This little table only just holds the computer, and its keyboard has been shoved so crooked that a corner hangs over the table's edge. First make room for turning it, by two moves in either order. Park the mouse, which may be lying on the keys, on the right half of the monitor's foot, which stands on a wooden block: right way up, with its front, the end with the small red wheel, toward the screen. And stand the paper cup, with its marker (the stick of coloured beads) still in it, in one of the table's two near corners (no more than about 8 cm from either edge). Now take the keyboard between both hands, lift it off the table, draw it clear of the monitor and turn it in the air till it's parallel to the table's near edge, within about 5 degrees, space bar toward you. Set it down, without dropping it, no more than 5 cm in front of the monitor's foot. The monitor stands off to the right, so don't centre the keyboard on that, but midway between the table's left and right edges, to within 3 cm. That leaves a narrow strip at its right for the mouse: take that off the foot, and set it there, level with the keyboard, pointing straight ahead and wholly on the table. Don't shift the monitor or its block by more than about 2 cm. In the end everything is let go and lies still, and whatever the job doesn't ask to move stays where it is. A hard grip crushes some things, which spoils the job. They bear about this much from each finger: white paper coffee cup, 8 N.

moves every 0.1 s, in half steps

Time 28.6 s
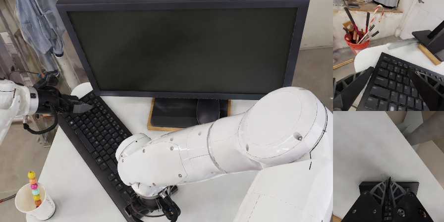C552 R463715339493599508420499440000e526599310 L409707420559570540574473438085e370644317

R496496513 L506502497
R496496513 L506502497
R496496513 L506502497
R496496513 L506502497
R496496513 L506502497
R496496513 L506502497
R496496513 L506502497
R496496513 L506502497
R496496513 L505502495
R496496513 L507502493
R496484513 L507490493
R496472513 L509478495
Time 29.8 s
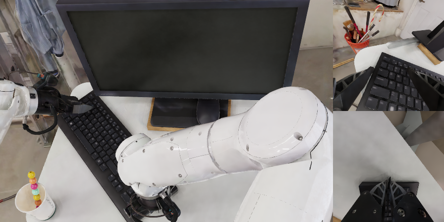C552 R463714338493600507420498440000e526599310 L409707419559570540574473439085e369644316

R495456511 L509462495
R493448511506502503500 L505454491
R493452509506500503500 L502460488
R493458509506500501500 L504468485
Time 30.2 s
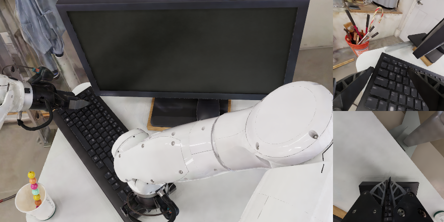C552 R463707336492599507420498440000e528594308 L409699417559570540574473439085e365645314

R494472513506502501500 L505482491
R494482517506500501500 L506492497
R496488519 L506498499
R496490519 L506498499
R496490519 L508498499
R496490519 L508496499
R496490519 L508496499
R496490519 L508496499
R496490519 L508496499
R496490519 L508496499
R496490519 L508496499
R496490519 L508496499
R496490519 L508496499
R505490520504498503500 L507496493500498498500
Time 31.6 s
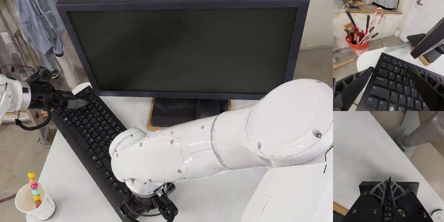C552 R463706335492599507420498440000e529593308 L409698416558570540575473439085e363646312

R513490520504496503500 L509496489500496498500
R529490524506492501500 L509496479500492498500
R540490525506486501500 L510498472500486498500
R552490525506484501500 L513498464502484498500
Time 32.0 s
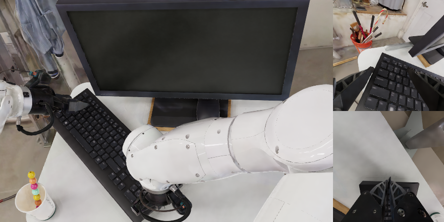C552 R470706337491599507427498432000e534593305 L409698413554571546580473447085e361651306

R558490527504482501500 L517498459502482498500
R558492528504482499500e523478475 L520498457501482496500
R559492532504482499500e513472480 L520496457501482496500e502542443
R559490536506482501500 L518498455499480496500e507538445
